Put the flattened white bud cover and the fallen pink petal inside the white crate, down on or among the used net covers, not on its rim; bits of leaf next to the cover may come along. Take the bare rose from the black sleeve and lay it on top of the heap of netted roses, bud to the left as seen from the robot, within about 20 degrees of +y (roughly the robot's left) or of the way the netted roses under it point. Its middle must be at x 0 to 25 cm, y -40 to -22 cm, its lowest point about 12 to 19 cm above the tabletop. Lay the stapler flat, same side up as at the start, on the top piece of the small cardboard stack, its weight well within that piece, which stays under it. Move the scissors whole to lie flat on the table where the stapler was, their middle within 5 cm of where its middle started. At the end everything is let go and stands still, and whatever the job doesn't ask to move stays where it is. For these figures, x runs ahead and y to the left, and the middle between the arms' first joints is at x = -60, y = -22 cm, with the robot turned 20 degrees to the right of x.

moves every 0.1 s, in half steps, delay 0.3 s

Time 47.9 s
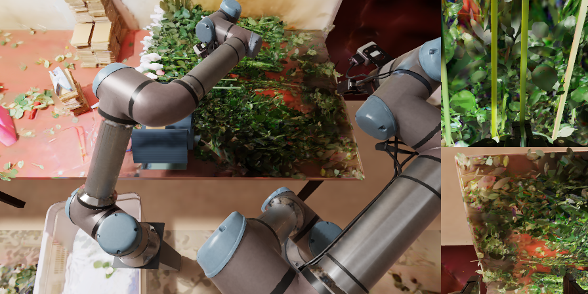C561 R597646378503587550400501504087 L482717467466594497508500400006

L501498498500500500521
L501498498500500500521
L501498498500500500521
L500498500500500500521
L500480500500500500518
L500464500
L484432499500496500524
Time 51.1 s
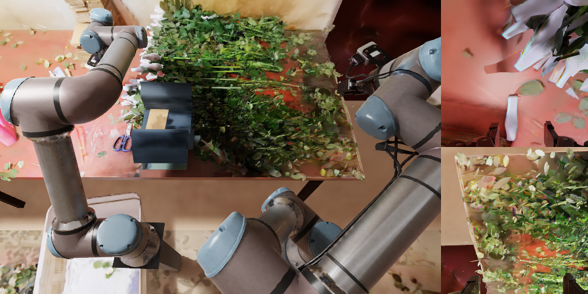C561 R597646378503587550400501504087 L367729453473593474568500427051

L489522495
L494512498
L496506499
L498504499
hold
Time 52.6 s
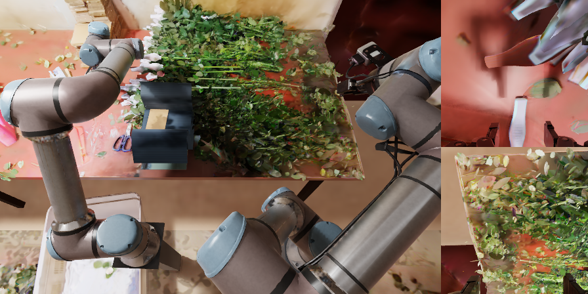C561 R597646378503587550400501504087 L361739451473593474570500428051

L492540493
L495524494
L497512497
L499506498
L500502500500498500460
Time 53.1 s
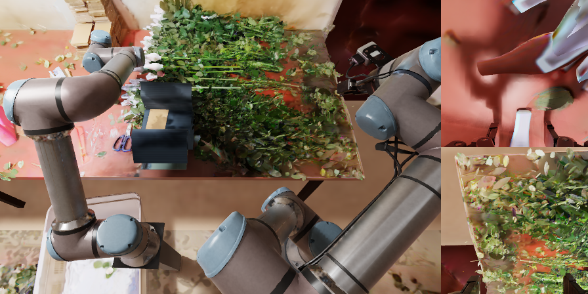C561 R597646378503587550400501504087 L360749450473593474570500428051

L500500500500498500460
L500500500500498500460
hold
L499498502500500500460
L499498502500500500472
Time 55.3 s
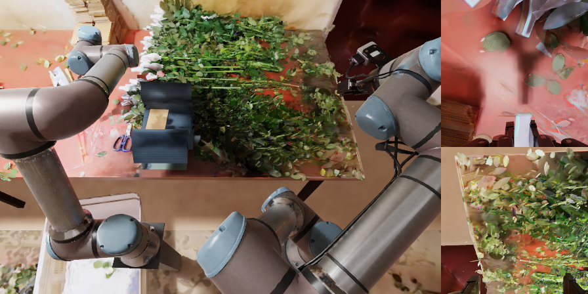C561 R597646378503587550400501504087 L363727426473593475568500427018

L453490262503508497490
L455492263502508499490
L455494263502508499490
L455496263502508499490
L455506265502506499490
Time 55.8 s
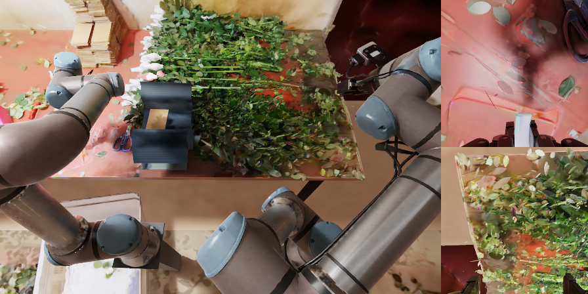C561 R597646378503587550400501504087 L356725391474594477566500425018

L455516265503506497490
L455536269503508497490
L457552271503508497490
L458578280503508497490
L458598287502508499490
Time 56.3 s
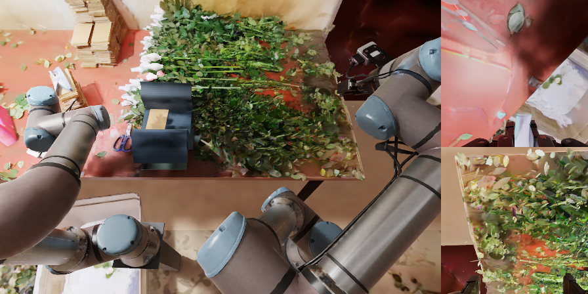C561 R597646378503587550400501504087 L348725355474594479563500422018

L462622302502508499490
L463642313501508498490
L467662333501508498490
L471678347501508496490
L476692367503508497490
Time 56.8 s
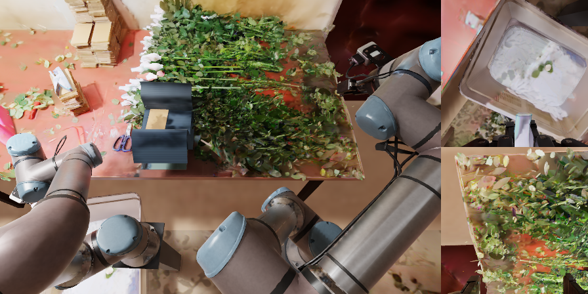C561 R597646378503587550400501504087 L341737323475595482560500420018

L480704381503508497490
L484712395503508497490
L485716404501508498490
L488720410501506498490
L489722413501506498490
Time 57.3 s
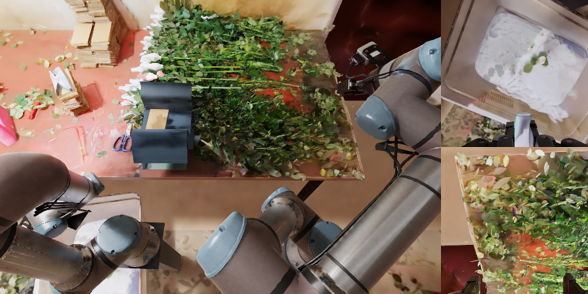C561 R597646378503587550400501504087 L336765302476596484557500418018

L488724417502506499490
L487726419502506499490
L487728419503508497490
L487728419503508497490
L487728419501508496490
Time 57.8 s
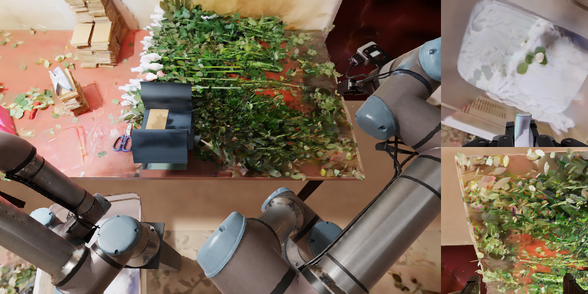C561 R597646378503587550400501504087 L333798289477596485554500416018

L487728421501506498490
L486728423501506498490
L486728423501506498490
L487730431502506499490
L488730438502506499490
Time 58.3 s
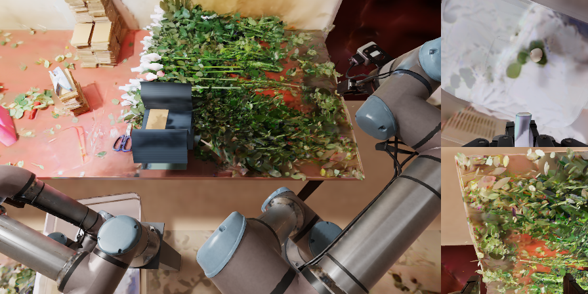C561 R597646378503587550400501504087 L330832277478597487551500414018

L491722453
L496714465
L498684479
L502656488
L502616494
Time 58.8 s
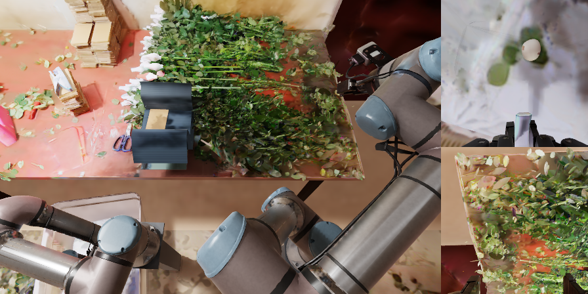C561 R597646378503587550400501504087 L328867267478597488548500412018

L501584496
L502552499
L501530498
L500516500
L500506500
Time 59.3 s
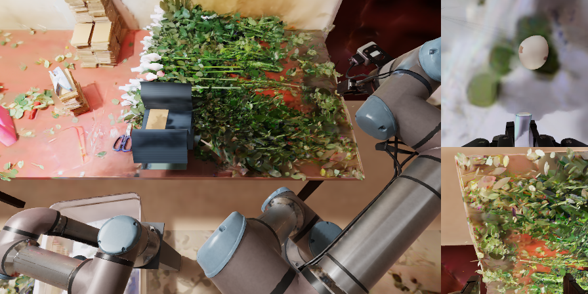C561 R597646378503587550400501504087 L328889265478597489548500412018

hold
hold
hold
L500500500500500500527
L500500500500500500527
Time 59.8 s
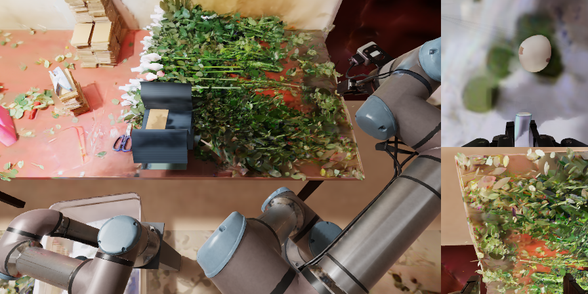C561 R597646378503587550400501504087 L328891265478597489548500412018

L500500500500500500527
L500498500500500500527
L500484500500500500526
L502468501500500500510
L500436500
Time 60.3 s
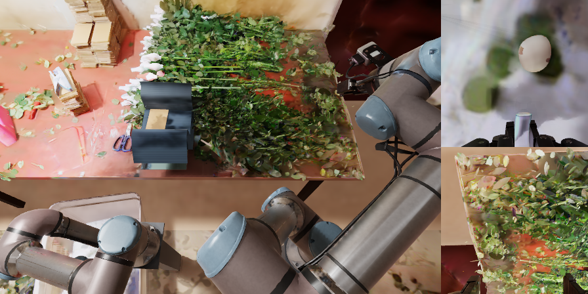C561 R597646378503587550400501504087 L328891265478597489548500412026

L497408503
L497374503500500500540
L497344503500500500540
L495326503500500500540
L498316501500500500540
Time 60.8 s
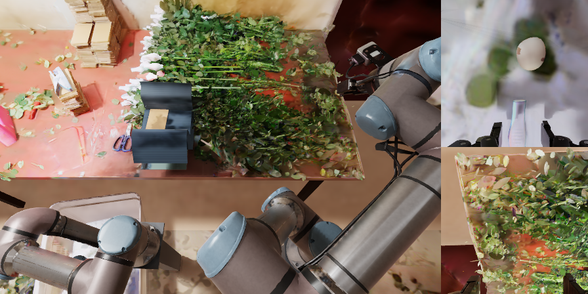C561 R597646378503587550400501504087 L328885265479597489548500412044

L498330501500500500537
L498344501499500502522
L498378501499500502507
L498404501
L498436501
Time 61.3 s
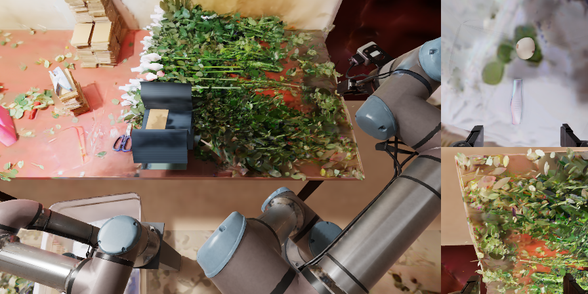C561 R597646378503587550400501504087 L328863265479597488548500412081

L498460501
L498478501
L498488501
L496494501
hold
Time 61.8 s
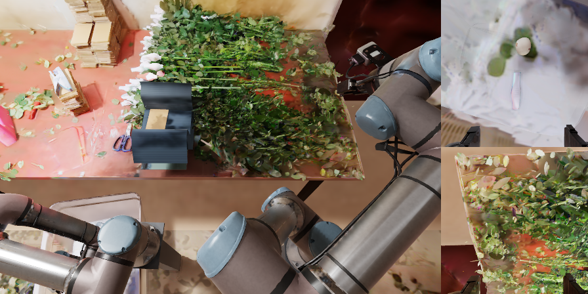C561 R597646378503587550400501504087 L328848265479597488548500412088

hold
hold
hold
hold
L502504499
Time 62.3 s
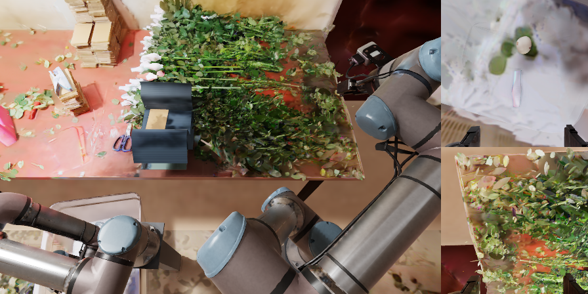C561 R597646378503587550400501504087 L328846265478597488548500412088

L502504499
L504502499
L504502499
hold
hold
hold
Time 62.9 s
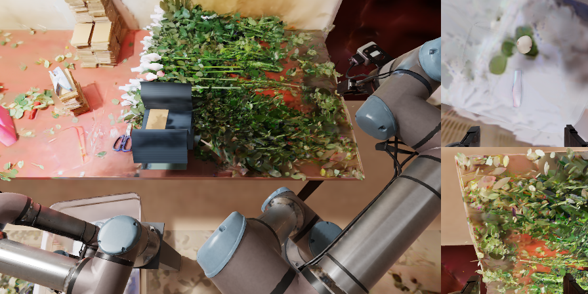C561 R597646378503587550400501504087 L328846265478597488548500412088

hold
hold
hold
hold
hold
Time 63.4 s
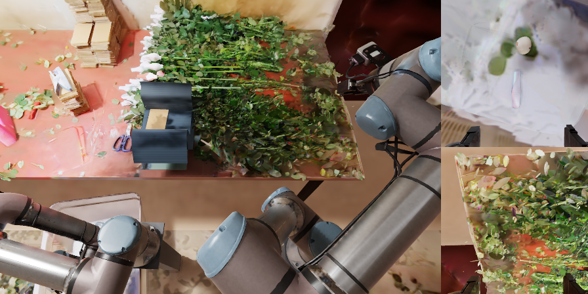C561 R597646378503587550400501504087 L328847265478597488548500412088

hold
hold
hold
hold
hold
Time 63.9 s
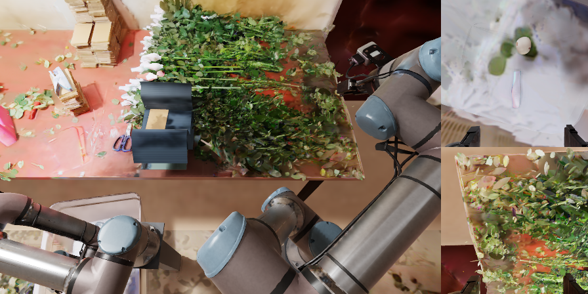C561 R597646378503587550400501504087 L328847265478597488548500412088

done
